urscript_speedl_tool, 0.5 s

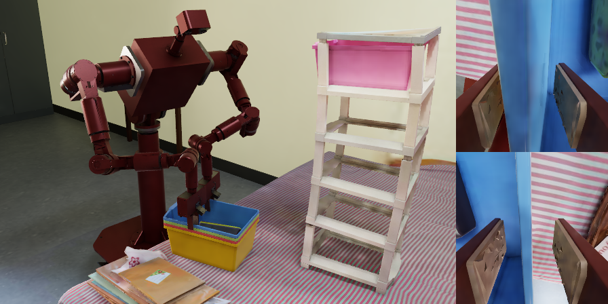R -135 818 1427, 0 100 0, -45 0 -89, 30. L -80 853 1644, 4 99 10, -43 10 -89, 30. Camera 1000, 0 34 94, 100 0 0

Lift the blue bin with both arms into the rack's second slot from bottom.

speedl(in_tool([-0.003, -0.004, 0.000, -0.01, -0.01, -0.02]), a=5) # right
rq_move(255) # right
speedl(in_tool([0.002, 0.004, -0.002, 0.01, 0.01, 0.00]), a=5) # left
rq_move(228) # left
